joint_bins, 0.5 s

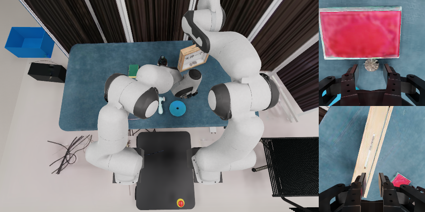R joints 4 21 2 -91 -1 112 14, 662 -177 290, 0 0 -100, -79 -62 0, 21. L joints -18 34 -24 -120 26 149 -111, 417 -141 24, 0 0 -100, 8 -100 0, 40. Camera -6 39 1136, 30 1 -95, 0 -100 -1

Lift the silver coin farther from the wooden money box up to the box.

128 128 128 128 128 127 128 63 127 130 130 128 129 130 127 120
